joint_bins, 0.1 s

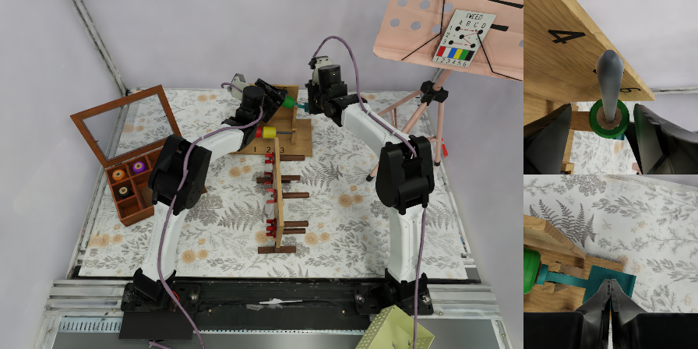R joints 18 129 107 -15 5 3, 580 -117 132, 79 18 -58, 23 -97 0, 0. L joints -27 131 94 20 -8 -68, 582 -4 149, 91 -31 -28, 10 -48 87, 61. Camera -125 44 896, 50 0 -87, 1 -100 1

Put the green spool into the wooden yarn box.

128 128 128 128 128 128 0 127 129 128 129 128 128 179
